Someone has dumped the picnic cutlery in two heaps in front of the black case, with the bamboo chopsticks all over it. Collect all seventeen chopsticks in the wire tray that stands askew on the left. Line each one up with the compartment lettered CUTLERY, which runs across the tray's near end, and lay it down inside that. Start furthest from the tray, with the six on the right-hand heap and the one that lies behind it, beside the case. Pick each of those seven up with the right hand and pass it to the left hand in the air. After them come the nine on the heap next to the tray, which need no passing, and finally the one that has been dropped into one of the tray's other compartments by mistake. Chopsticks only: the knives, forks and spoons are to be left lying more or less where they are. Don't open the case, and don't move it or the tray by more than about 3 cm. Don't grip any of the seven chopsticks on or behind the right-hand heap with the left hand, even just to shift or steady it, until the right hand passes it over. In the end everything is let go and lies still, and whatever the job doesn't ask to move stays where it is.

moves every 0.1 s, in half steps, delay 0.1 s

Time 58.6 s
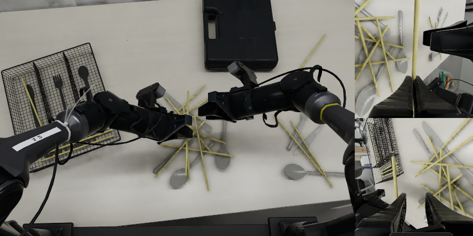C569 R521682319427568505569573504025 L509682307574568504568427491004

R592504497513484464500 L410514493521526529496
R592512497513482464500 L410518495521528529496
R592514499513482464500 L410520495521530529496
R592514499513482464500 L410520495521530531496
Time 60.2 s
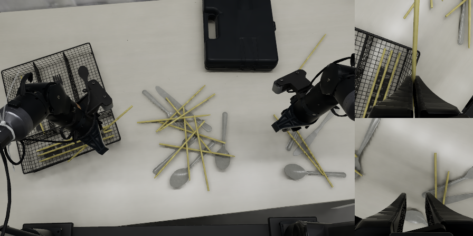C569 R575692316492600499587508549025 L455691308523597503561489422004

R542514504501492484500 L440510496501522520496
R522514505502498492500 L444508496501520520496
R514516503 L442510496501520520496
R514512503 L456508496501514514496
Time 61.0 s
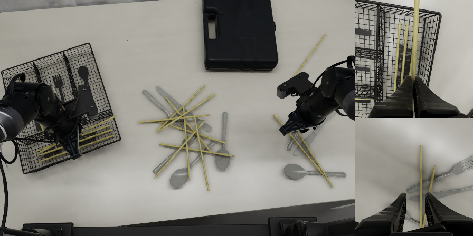C569 R581695317499600499585501553025 L441693308508600504544500410004

R512502504 L470506495498508510496
R510502502 L470506495498508510496
R508500502 L472506495498508510496
R504500500 L474506495498506510496
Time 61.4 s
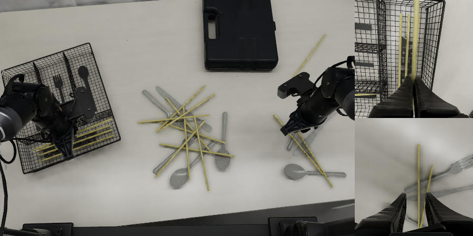C569 R582695317501600499584500554025 L438693308504600503539502408004

L478504497498504506496
L484504497
L488504496
L490504496
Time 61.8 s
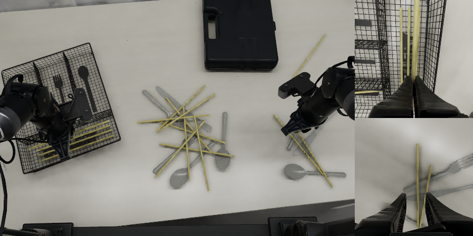C569 R582695317501600499584499553025 L436694308502600503536502407004

L490504496
L490502496
L492502498
L494502498
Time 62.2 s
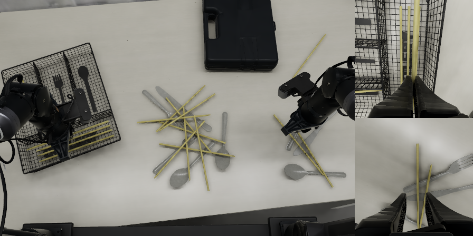C569 R582695317501600499585499553025 L435694308502600503537502407004

hold
hold
hold
hold
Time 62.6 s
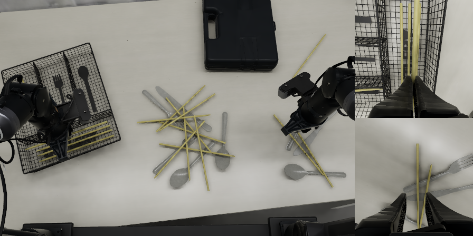C569 R582695317501600499585499553025 L434694308501600503536502407004

R498526510500500500489 L500522500
R495554520500500500489 L500542500
R495576522500500500495 L500556500
R493582520 L500560506
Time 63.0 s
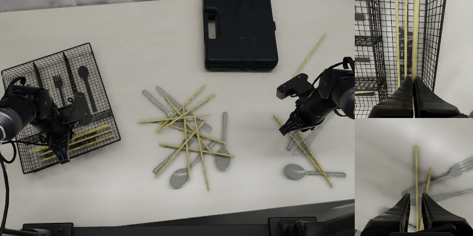C569 R582700318501600499585500553015 L434698307501600501536500407004

R495572514 L500560508
R494560508 L500562508504498500496
R494542504 L502554508
R494530502 L502546508
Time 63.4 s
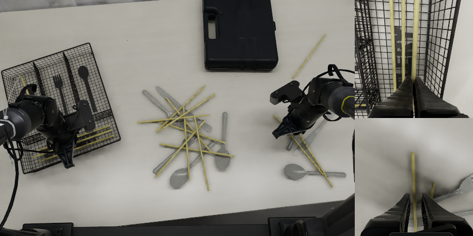C569 R582712320501600499585500552015 L434708306501600500537500407004

R494516502 L502530508
R496508502 L502520508
R496502502 L502510506
R496502500 L502506506
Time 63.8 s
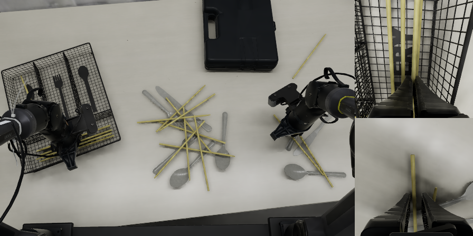C569 R582715320501600499585499552015 L434712307501600501537501407004

R496500500 L502504504
R496500500 L502504504
R496500500500498500485 L502504504502500500514
R498500500500498500485 L502504504502500500510
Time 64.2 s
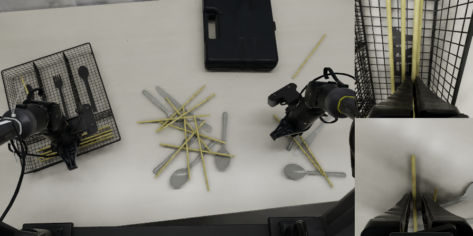C569 R582715320501600499585499553009 L434713307501600501537501407005

L502504504500500500507
hold
hold
hold
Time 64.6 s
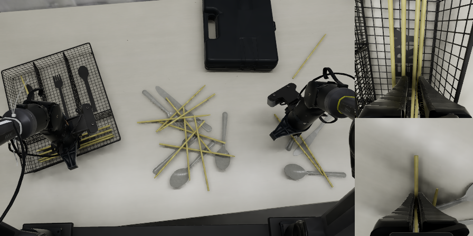C569 R582715320501600499585499553003 L434713307501600502537502407014

R498488500 L502472500
R500476500 L502442500
R500478500 L500446502
R500442502 L500434506
R500410504 L500426506
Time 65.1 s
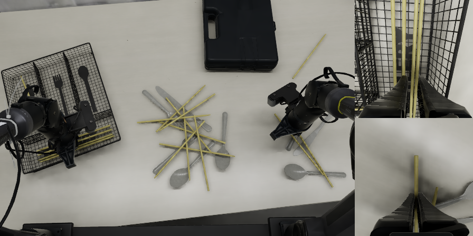C569 R582713320501600499585499553003 L434708307501600501537501407014

R500384504 L500412506
R500376500 L500408504
R500412498 L500434502
R500452496 L500460500
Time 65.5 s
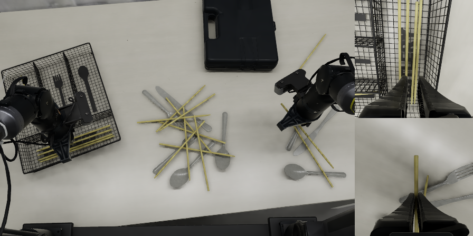C569 R582697321501600501585499553003 L434697308501600501537501407014

R500480496 L500478500
R500488498 L500482502
R500488500 L500486504
R500488500 L500492502
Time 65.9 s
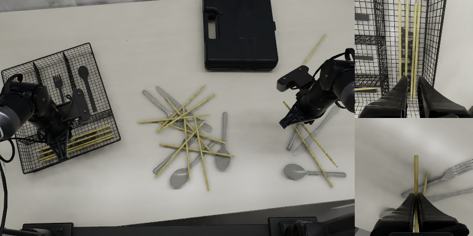C569 R582694321501600500585499553003 L434694307501600501537501407014

R500490500 L500496502
R500492500
R502496500
hold
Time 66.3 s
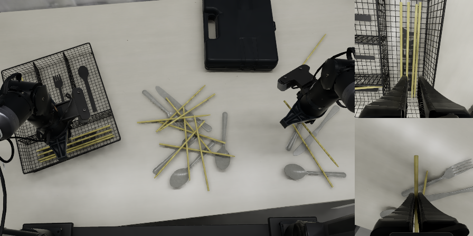C569 R582693321501600500585499553003 L434693308501600502537501407014

hold
hold
R472494501500506510497 L524486499500486490518
R446490500501512522497 L548474498499474482518
R424484499499518530497 L568466499499466474509
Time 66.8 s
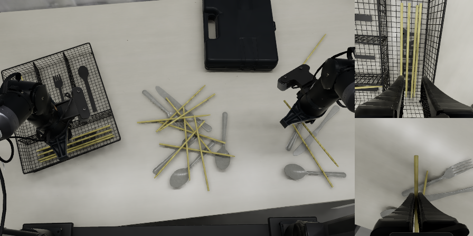C569 R580693321500600500585500552003 L435692308502600502540501408027

R414484497497520534497 L580464497497462470500
R410484497495522534497 L584464497495462468500
R410484497495522536497 L584464497493462466500
R410484499495522536497 L586468497491462466500
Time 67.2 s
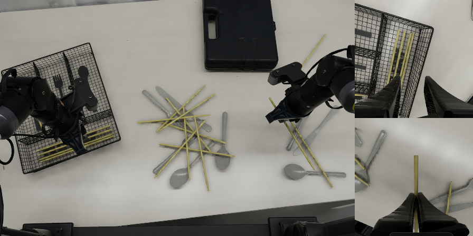C569 R568690320483599500589515544003 L447686308516599503558493419031

R412484499493520536497 L586470497489462466500
R412486497491520534497 L588472497489462468500
R410486495491520534497 L588472499487462468500
R410490495489520534497 L588474499485462469500
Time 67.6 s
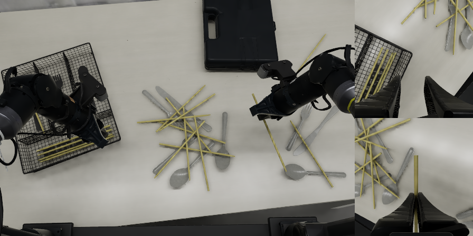C569 R554688321466594500588532534003 L459682307532595502571478433031

R410492493487520536497 L590476501485464467500
R412496493487520536497 L590480503485464467500
R412498495485520535497 L590486505483464467500
R414500499485520535497 L590492507481464469500
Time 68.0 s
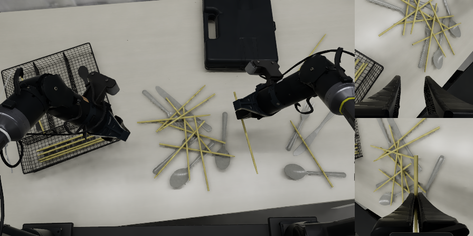C569 R540685319449586499584549524003 L473677306547588502577460450031

R414502501485520535497 L590496507479464469500
R414502501485518533497 L588500505477466469500
R414504501485518533497 L588504503475466469500
R416504501483516533497 L586506501473468469500
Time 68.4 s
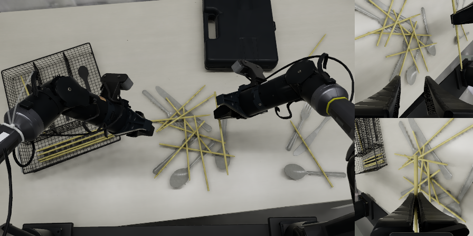C569 R526684319435576499575565513003 L487675307561579502576442469031

R416504501483516533497 L584508501471468471500
R444506502489512522497 L584508503469470471500
R472508503492508512497 L582510503469470471500
R492510502496506504497 L556510502477478481500
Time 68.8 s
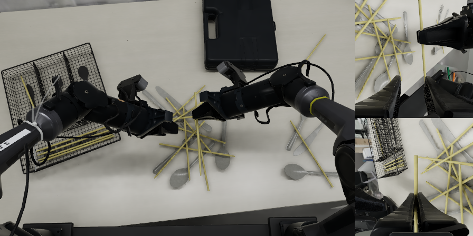C569 R514683319424565498565576504003 L501675307573568502568427490031

R500512502 L544522502488486490500
R500512502 L536534503496494498500
R500512502 L534542503
R500510502 L530536503
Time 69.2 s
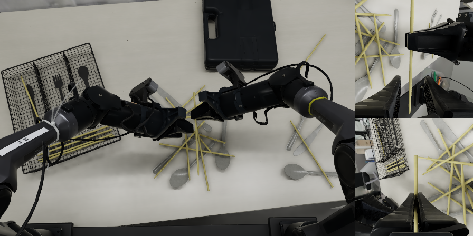C569 R514684319423564498564577502003 L509677307577563503563423501031

R500506502 L526530505
L522524507
L520520507
L518518507
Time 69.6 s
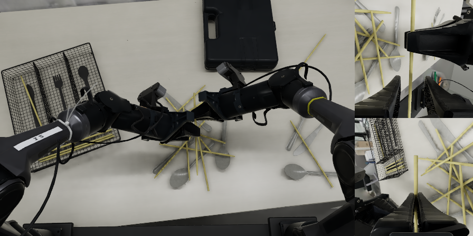C569 R514685319423564499564577501003 L513681307577564502564423501031

L516518505
L516520505
L514518505
L510514506
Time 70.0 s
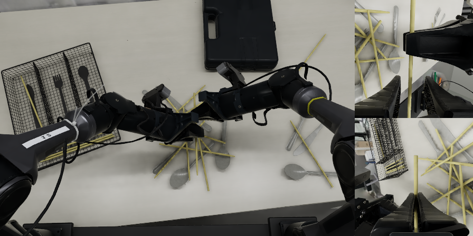C569 R514685319423564499564577501003 L515683307577564502564423501031

L506510506
L504508506
L502508506
L502508504
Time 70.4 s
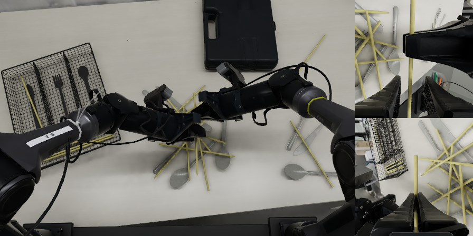C569 R514685319423564499564577501003 L516683307577564503564423501031

L502504502
hold
hold
hold
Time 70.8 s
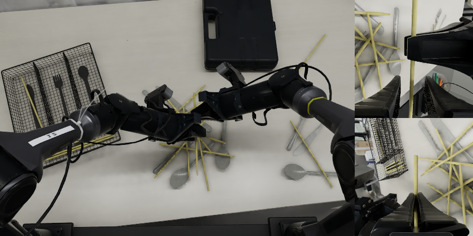C569 R514685319423564499564577501003 L516684307577564503564423501031

L498502500500500500485
L496504500500500500485
L498504500500500500475
L496504500498500500483
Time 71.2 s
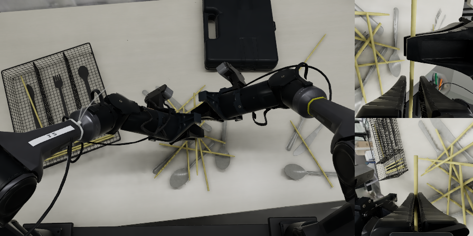C569 R514685319423564499564577501003 L516684307577564504564423501011

L498502498498500500495
hold
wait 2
R502498500500500500523
R504496500500500500523
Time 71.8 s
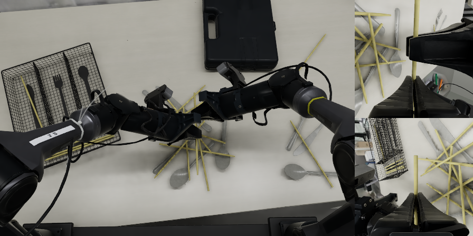C569 R514685319423564499564577501007 L516685308577564504564423501004

R526484497502498496515 L474490497504506504497
R550472496502498492500 L446480498510510510497
R572472491505494484500 L424484499517516519497
R582476489507492478500 L412492501521520525497
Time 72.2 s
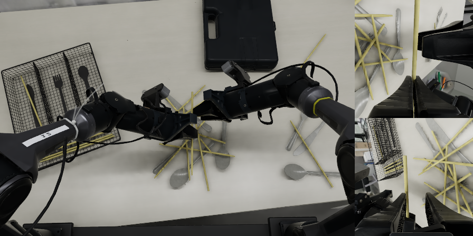C569 R518683319425566500566575501025 L512683308575566503566425495004

R585490485509490474500 L408506501523524529497
R587500485509488472500 L406514502523526529497
R587508483509488472500 L408516501523526529497
R587512481509488470500 L408516501523528529497
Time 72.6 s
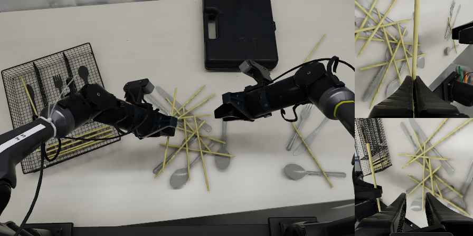C569 R531682318434575499575566508025 L498683309565576503574437478004

R587512481509488470500 L408516501523530529497
R587514479509486470500 L408516501523532529497
R587516477507486470500 L408518501521532531497
R587516477507486470500 L408518501519532531497
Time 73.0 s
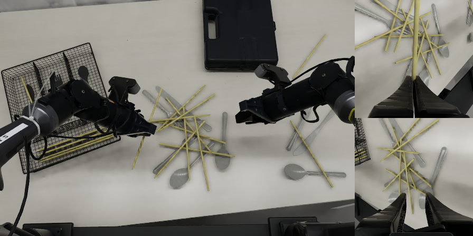C569 R545684316447585500584553515025 L484686309554584503577452459004

R589516477505486470500 L406516502517532531497
R589516477505486470500 L406516502517534529497
R589516477505486470500 L406514504517536529497
R589516477505486470500 L408516503515536529497
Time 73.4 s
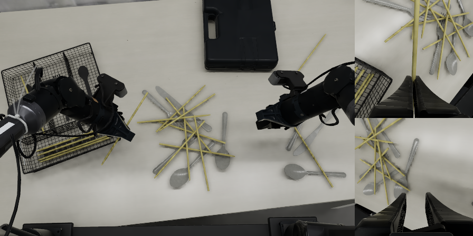C569 R558686313460592500589539523025 L470688310540592502575469441004

R589516479503486470500 L408516501513536530497
R591514481505486470500 L408514501511536530497
R591514483505486468500 L408514503511536530497
R591514485505486468500 L408514503509536530497
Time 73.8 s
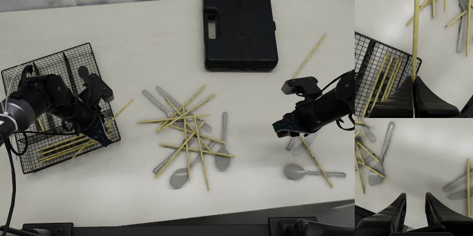C569 R571689310474596498592526530025 L456691311526597502565484425004

R592514487505488468500 L410512503507536530497
R584512489505488472500 L416512501505532528497
R566508492505490478500 L434510498503526522497
R556506492503492480500 L444510500503522518497
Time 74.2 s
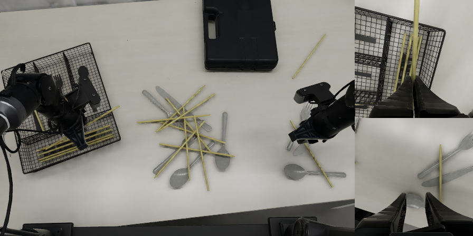C569 R583691307488599498592512536025 L443692312512599503551496414004

R550504494503492482500 L452510498501518514497
R546502494503494484500 L458510498499516514497
R540502497503494486500 L464510497498514512497
R534502497504496488500 L468510497498510510497
